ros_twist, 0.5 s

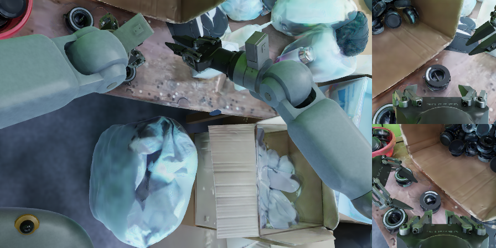R 613 -160 111, 40 50 -77, 78 -63 0, 25. L 609 -66 67, 51 -44 -74, -66 -75 0, 82. Camera 255 240 858, 19 -51 -84, 8 -84 53

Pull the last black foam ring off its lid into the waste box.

right_twist: {linear: {x: 0.025, y: 0.029, z: -0.001}, angular: {x: 0.00, y: 0.01, z: 0.07}}
right_gripper: {position: 0.025}
left_twist: {linear: {x: -0.001, y: 0.000, z: -0.003}, angular: {x: 0.00, y: 0.00, z: 0.00}}
left_gripper: {position: 0.082}
